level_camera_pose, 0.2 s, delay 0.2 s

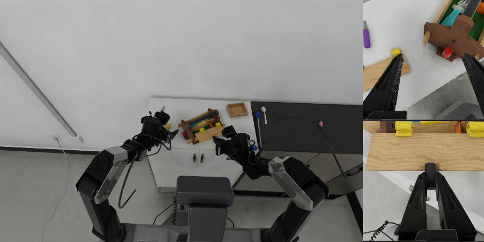R 159 816 450, -46 49 74, 88 17 44, 13. L -51 781 495, 47 52 71, 84 -1 -54, 69. Camera 927, 0 83 56, 100 0 0
R540704362454549574588517544013 L487695374547552571584499446069

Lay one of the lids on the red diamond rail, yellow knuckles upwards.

R538707366453549574588518545000 L487695374547552571584499446070
